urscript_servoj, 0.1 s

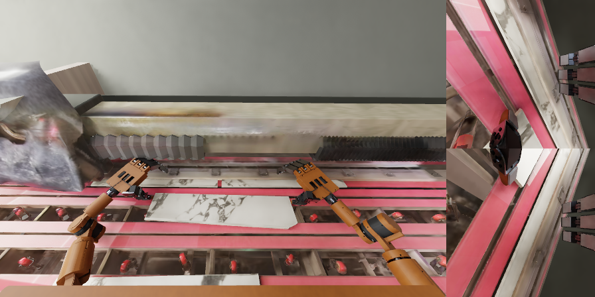R joints 102 -56 -98 -76 -30 -29 58, 557 -374 31, 4 6 -100, -90 43 -1, 114, tips -122 -30 148, -225 -161 109, -203 -194 106, -176 -220 93. L joints -89 -84 -121 74 -112 -66 -65, 579 380 31, 2 -6 -100, 96 28 0, 115, tips -125 41 143, -208 171 110, -182 201 110, -153 225 98. Torso joints 622. Base. Camera 84 1 716, 77 -1 -63, 0 -100 1
servoj([1.7875, -0.9733, -1.7167, -1.3282, -0.5268, -0.5113, 1.0188]) # right
rq_move(0) # right
set_thumb([-0.122, -0.030, 0.148]) # right
set_index([-0.225, -0.161, 0.109]) # right
set_middle([-0.203, -0.194, 0.106]) # right
set_ring([-0.176, -0.220, 0.093]) # right
servoj([-1.5540, -1.4591, -2.1104, 1.2859, -1.9604, -1.1491, -1.1345]) # left
rq_move(13) # left
set_thumb([-0.125, 0.041, 0.143]) # left
set_index([-0.208, 0.171, 0.110]) # left
set_middle([-0.182, 0.201, 0.110]) # left
set_ring([-0.153, 0.225, 0.098]) # left
set_torso([0.622])
set_base([0.000, 0.000, 0.0000])

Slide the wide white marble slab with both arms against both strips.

servoj([1.8089, -0.9730, -1.7200, -1.2905, -0.5070, -0.5525, 1.0498]) # right
set_thumb([-0.122, -0.031, 0.148]) # right
set_index([-0.225, -0.161, 0.110]) # right
set_ring([-0.175, -0.220, 0.094]) # right
servoj([-1.5638, -1.4555, -2.1062, 1.2724, -1.9634, -1.1540, -1.1569]) # left
rq_move(15) # left
set_base([0.000, 0.000, -0.0001])
